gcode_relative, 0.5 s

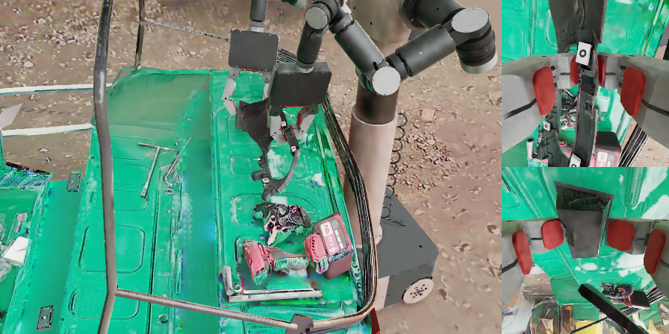R 479 10 53, 27 37 -89, -87 49 -6, 25. L 471 275 154, 10 -18 -98, -98 16 -13, 8. Camera 1106 1626 1344, -28 -70 -65, -93 37 0

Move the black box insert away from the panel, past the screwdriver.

T1 G91 G1 X-36.8 Y-126.1 Z6.4 A0.0 B-0.1 C16.9 S2.1
